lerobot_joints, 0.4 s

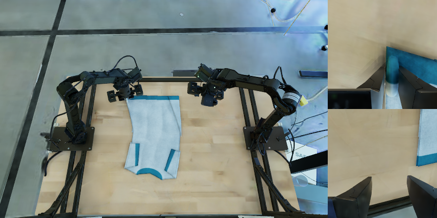R joints -33 95 67 -43 0 -120, 210 -162 110, 18 25 -95, 6 96 27, 38. L joints 46 108 64 -45 -5 -61, 236 238 16, 6 5 -100, 28 -96 -3, 12. Camera -298 38 1049, 41 -1 -91, -1 -100 1
{"right_j1.pos": -33.4, "right_j2.pos": 95.1, "right_j3.pos": 67.0, "right_j4.pos": -43.2, "right_j5.pos": 0.3, "right_j6.pos": -120.0, "right_grip.pos": 48, "left_j1.pos": 45.6, "left_j2.pos": 108.4, "left_j3.pos": 63.8, "left_j4.pos": -44.8, "left_j5.pos": -4.5, "left_j6.pos": -60.6, "left_grip.pos": 15}

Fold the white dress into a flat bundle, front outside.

{"right_j1.pos": -33.4, "right_j2.pos": 95.1, "right_j3.pos": 67.0, "right_j4.pos": -43.2, "right_j5.pos": 0.3, "right_j6.pos": -120.0, "right_grip.pos": 48, "left_j1.pos": 49.2, "left_j2.pos": 110.9, "left_j3.pos": 69.3, "left_j4.pos": -48.9, "left_j5.pos": -6.5, "left_j6.pos": -58.1, "left_grip.pos": 0}
